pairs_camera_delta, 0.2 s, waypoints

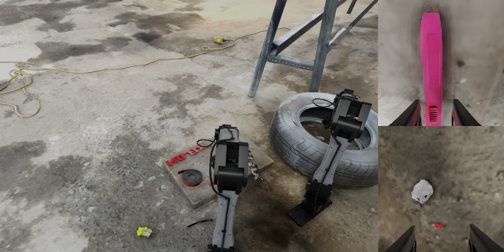R 704 27 1269, 16 55 82, 44 70 -56, 46. L 142 215 1110, -1 77 64, 65 50 -58, 28. Camera 916, 0 -78 -63

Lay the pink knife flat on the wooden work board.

R: position x=-1 y=+0 z=+0 rotation rx=-0.5 ry=-0.2 rz=+0.1 grip=+1 | L: position x=-1 y=-10 z=-12 rotation rx=-1.0 ry=+0.5 rz=+0.2 grip=+1
